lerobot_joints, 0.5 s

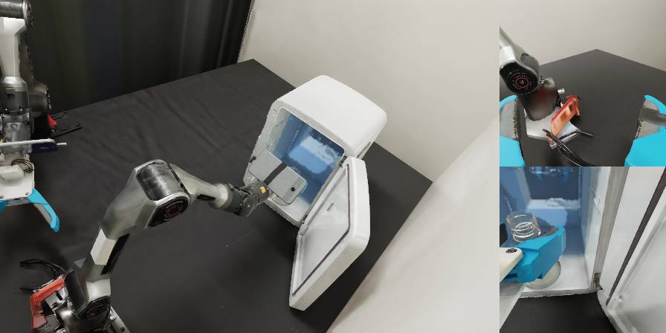R joints -13 112 -68 -25 -27 157, 629 -204 135, 93 24 -28, 25 -97 0, 73. L joints -30 91 -27 -1 -47 143, -101 -151 140, -20 -96 -18, -97 23 -12, 133. Camera -32 -649 851, 52 51 -69, 82 -50 26
{"right_j1.pos": -13.3, "right_j2.pos": 112.0, "right_j3.pos": -67.6, "right_j4.pos": -25.0, "right_j5.pos": -26.9, "right_j6.pos": 157.2, "right_grip.pos": 55, "left_j1.pos": -30.0, "left_j2.pos": 90.5, "left_j3.pos": -27.5, "left_j4.pos": -1.5, "left_j5.pos": -47.4, "left_j6.pos": 142.9, "left_grip.pos": 100}

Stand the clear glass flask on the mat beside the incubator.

{"right_j1.pos": -12.9, "right_j2.pos": 113.1, "right_j3.pos": -69.2, "right_j4.pos": -25.5, "right_j5.pos": -26.5, "right_j6.pos": 158.2, "right_grip.pos": 39, "left_j1.pos": -30.0, "left_j2.pos": 90.5, "left_j3.pos": -27.5, "left_j4.pos": -1.5, "left_j5.pos": -47.4, "left_j6.pos": 142.9, "left_grip.pos": 100}
